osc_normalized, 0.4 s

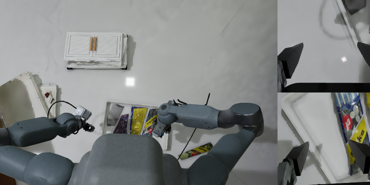R 271 -137 101, -8 4 -100, 50 87 -1, 65. L 272 275 152, 18 -9 -98, -47 -88 -1, 83. Camera 36 -27 1518, 30 2 -95, 5 -100 0

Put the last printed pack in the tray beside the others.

[-0.212, -0.623, 0.000, -0.001, 0.001, -0.400, -0.27, 0.000, 0.000, 0.000, 0.000, 0.000, 0.000, -0.65]
